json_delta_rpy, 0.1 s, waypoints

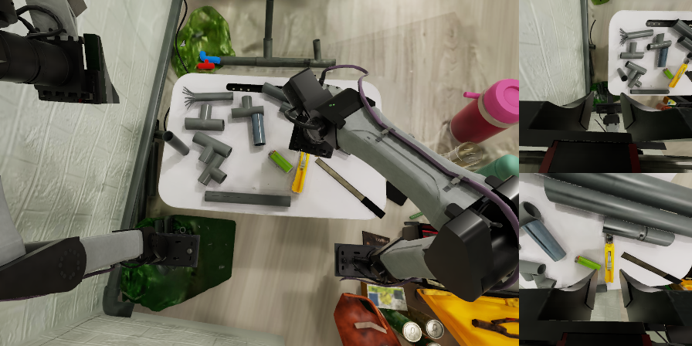R 265 -90 72, 26 -2 -97, -19 -98 -3, 44. L 282 315 280, 44 -4 -90, -4 -100 2, 54. Camera 56 -2 712, 22 4 -98, 6 -100 -3

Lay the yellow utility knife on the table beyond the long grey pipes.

{"right": {"position": {"x": 0.2, "y": -0.7, "z": -14.1}, "rotation": {"roll": -1.3, "pitch": 0.0, "yaw": -0.6}, "grip": 0.50}, "left": {"position": {"x": -7.3, "y": 11.7, "z": 20.5}, "rotation": {"roll": 1.1, "pitch": -1.8, "yaw": 2.4}, "grip": 0.63}}
